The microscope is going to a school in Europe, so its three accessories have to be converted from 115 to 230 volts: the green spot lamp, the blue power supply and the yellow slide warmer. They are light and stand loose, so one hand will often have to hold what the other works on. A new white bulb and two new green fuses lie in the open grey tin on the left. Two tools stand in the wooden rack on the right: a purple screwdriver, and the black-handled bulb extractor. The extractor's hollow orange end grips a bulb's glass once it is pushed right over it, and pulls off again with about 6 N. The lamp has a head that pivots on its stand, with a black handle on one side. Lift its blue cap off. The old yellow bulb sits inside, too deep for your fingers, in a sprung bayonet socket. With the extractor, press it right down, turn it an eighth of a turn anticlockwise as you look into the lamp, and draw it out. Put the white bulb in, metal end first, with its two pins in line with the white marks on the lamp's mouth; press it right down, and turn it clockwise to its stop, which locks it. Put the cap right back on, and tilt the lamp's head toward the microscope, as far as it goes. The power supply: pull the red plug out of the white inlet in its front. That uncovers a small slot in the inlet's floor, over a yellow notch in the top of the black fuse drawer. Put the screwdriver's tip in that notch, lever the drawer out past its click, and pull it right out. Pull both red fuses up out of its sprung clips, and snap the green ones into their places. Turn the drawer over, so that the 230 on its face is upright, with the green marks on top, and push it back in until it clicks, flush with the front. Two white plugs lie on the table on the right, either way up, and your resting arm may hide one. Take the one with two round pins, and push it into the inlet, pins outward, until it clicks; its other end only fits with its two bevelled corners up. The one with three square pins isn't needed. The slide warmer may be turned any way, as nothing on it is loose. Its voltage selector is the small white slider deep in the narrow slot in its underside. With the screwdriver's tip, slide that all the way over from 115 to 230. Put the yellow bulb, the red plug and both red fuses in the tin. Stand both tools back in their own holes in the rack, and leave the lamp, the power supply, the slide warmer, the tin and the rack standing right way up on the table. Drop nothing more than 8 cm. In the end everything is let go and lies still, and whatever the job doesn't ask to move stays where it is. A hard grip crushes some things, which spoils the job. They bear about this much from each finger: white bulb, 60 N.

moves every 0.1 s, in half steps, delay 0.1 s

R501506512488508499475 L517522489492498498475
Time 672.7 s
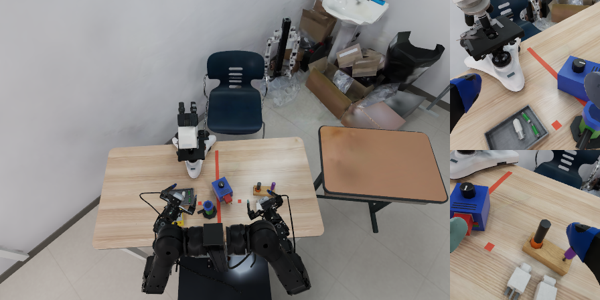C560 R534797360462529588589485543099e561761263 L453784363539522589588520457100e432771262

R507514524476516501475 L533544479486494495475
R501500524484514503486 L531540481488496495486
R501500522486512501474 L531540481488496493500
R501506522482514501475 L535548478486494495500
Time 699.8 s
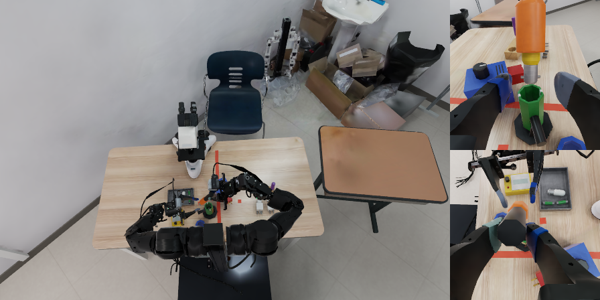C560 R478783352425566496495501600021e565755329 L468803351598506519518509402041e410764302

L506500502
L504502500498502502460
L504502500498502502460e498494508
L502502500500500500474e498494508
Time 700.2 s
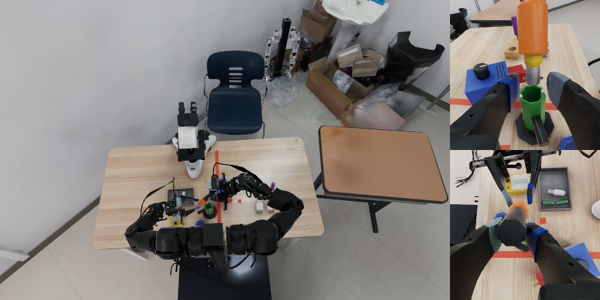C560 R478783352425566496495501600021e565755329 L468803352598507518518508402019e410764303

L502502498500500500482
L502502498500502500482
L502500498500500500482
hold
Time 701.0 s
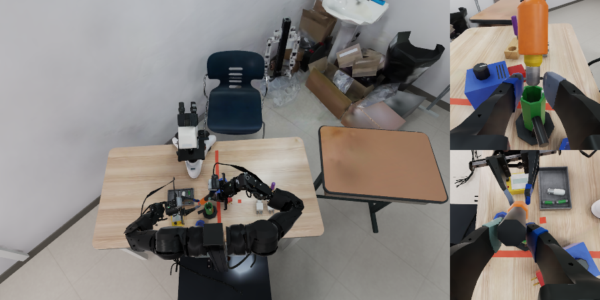C560 R478783352425566496495501600021e565755329 L468803352598507519518509402019e410764304

R508486500 L484530497
R510484500 L478542499
R510480502 L470552501498498510490
R506484502 L462548508489488516490
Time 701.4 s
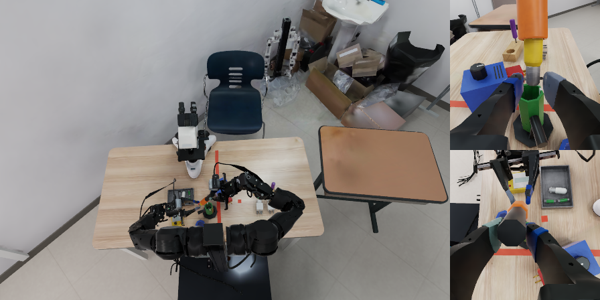C560 R480781352425566495495502600021e566754329 L465809350598506518517508402019e412766305

R502494500 L467528517483478511490
L467522517479472513490
L467522513477470515490e473476477
L471518513479470515490e475472481
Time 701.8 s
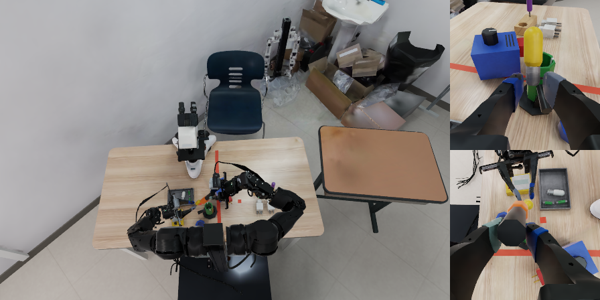C560 R480780352425566495495501600021e566753329 L459814355592517535536497407019e410764302

Re504488504 L472522509479474517490
Re504488504 L472518511479472513490
L471518513479470515490
L471518513479472515490
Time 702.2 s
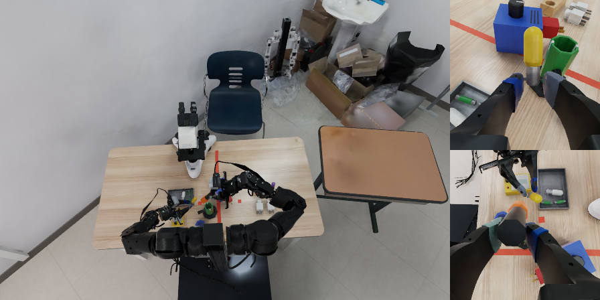C560 R480779352425566496495500600021e567752329 L454819358581534548555488417019e406760299

L471516513479472513490
L469516515479472515490
L469516513479472515490
L471514515481472515490
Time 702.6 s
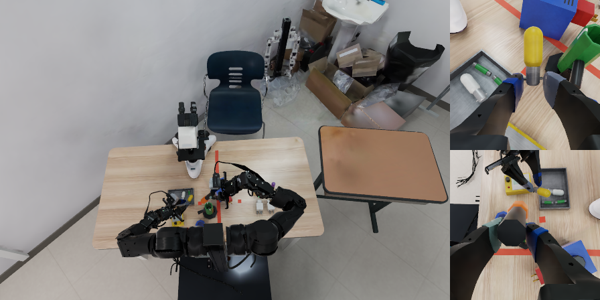C560 R480780352425566496495501600021e567752329 L449822361566549557572483432019e404757296

L471516517481472515490
L473514517479470513490
L473514515479470513490
L473514515479472513490
